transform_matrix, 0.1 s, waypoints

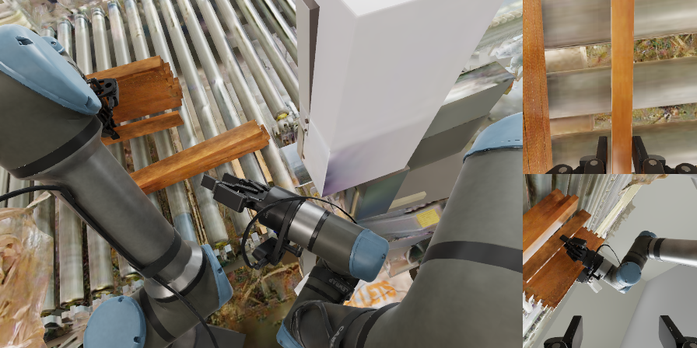R 297 211 243, 25 97 0, -56 15 82, 70. L 482 680 39, -1 0 -100, -87 -50 1, 25. Camera 67 -10 743, 45 24 -86, 27 -96 -13
right matrix: -0.790 -0.559 0.251 0.297 0.202 0.149 0.968 0.211 -0.579 0.815 -0.005 0.243; gripper: 0.070
left matrix: 0.499 -0.867 -0.005 0.482 -0.867 -0.499 -0.003 0.680 0.000 0.006 -1.000 0.039; gripper: 0.025

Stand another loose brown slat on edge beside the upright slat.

right matrix: -0.785 -0.565 0.254 0.297 0.207 0.148 0.967 0.211 -0.584 0.812 0.001 0.242
left matrix: 0.498 -0.867 -0.006 0.480 -0.867 -0.498 -0.001 0.678 -0.002 0.006 -1.000 0.072; gripper: 0.024
